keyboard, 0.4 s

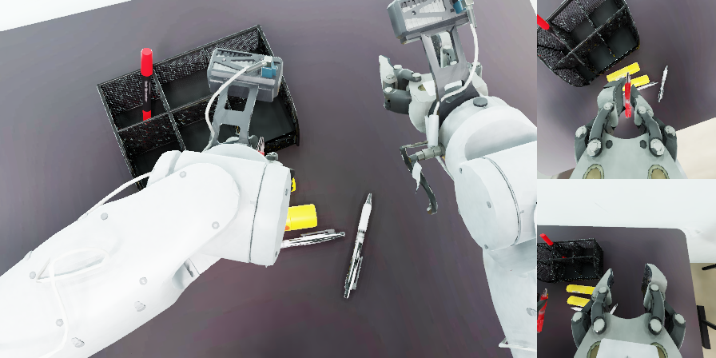R 152 701 353, -27 56 79, 95 0 32, 51. L -13 740 241, 9 90 43, 99 -2 -16, 6. Camera 914, 0 96 29, 100 0 0

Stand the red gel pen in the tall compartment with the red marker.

R> x1 L> a29 r23 w35 i7 e1 l1 x6
